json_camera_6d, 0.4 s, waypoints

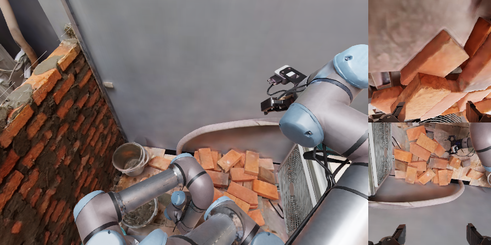R 309 -37 633, 2 19 98, -100 -1 2, 88. L 186 511 1298, 75 26 61, -4 -90 43, 88. Camera 1493, -3 -63 -78
{"right": {"position": [0.309, -0.037, 0.633], "rotation": [-0.014, 0.982, -0.191, -1.000, -0.010, 0.020], "gripper": 0.088}, "left": {"position": [0.186, 0.511, 1.298], "rotation": [-0.663, 0.350, 0.662, -0.043, -0.901, 0.433], "gripper": 0.088}}

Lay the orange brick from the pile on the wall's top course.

{"right": {"position": [0.309, -0.037, 0.633], "rotation": [-0.014, 0.982, -0.190, -1.000, -0.010, 0.020], "gripper": 0.088}, "left": {"position": [0.275, 0.571, 1.311], "rotation": [-0.644, -0.243, 0.725, 0.150, -0.970, -0.191], "gripper": 0.088}}
